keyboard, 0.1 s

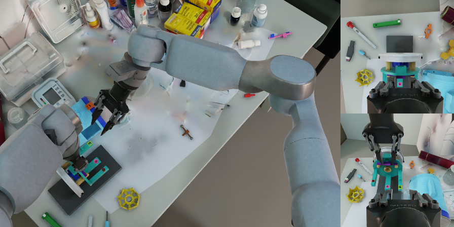R -203 1108 373, -51 72 -48, -69 0 73, 40. L -251 1118 271, -2 100 -1, -69 -1 73, 31. Camera 1280, 0 94 35, 100 0 0

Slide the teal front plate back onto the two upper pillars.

L> r6
